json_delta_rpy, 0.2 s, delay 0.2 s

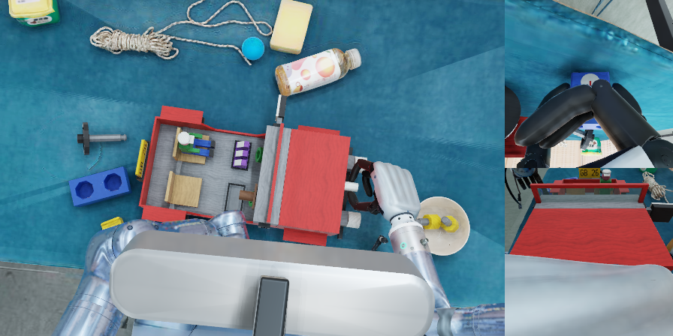R 376 -163 120, 2 86 -50, 100 -3 0, 16, tips -28 100 106, -50 113 131, -53 87 95, -55 85 65, -70 83 53. L 214 276 18, 57 30 -77, -46 89 1, 46, tips 24 96 121, 45 130 140, 38 76 82, 48 74 63, 62 70 51. Camera 222 6 1112, 17 2 -99, 12 -99 0

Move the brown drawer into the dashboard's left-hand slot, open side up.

{"right": {"grip": 0.00}, "left": {"position": {"x": 0.9, "y": -6.7, "z": 29.4}, "rotation": {"roll": -2.7, "pitch": -0.6, "yaw": 0.5}, "grip": 0.56}}
